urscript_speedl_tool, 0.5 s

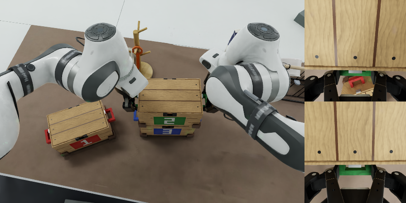R 183 676 340, -16 99 -1, 4 1 100, 57. L -71 683 348, 13 99 0, -1 0 -100, 58. Camera 880, -1 89 45, 100 1 0

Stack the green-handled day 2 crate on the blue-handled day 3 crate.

speedl(in_tool([0.000, -0.001, -0.001, 0.00, 0.01, 0.00]), a=5) # right
rq_move(204) # right
speedl(in_tool([0.000, 0.000, 0.000, 0.00, 0.00, -0.01]), a=5) # left
rq_move(206) # left
